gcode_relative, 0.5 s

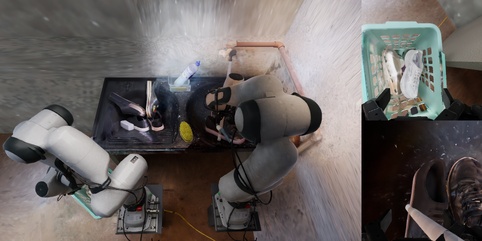R 424 -224 -27, -9 7 -99, 79 -61 -11, 89. L 128 618 -244, 32 -9 -94, 69 -66 30, 89. Camera -184 17 1000, 51 0 -86, -2 -100 -1

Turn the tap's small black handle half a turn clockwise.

T1 G91 G1 X10.1 Y-7.7 Z145.4 A-1.3 B-12.5 C13.0 S89.2
T2 G91 G1 X0.1 Y-0.6 Z1.2
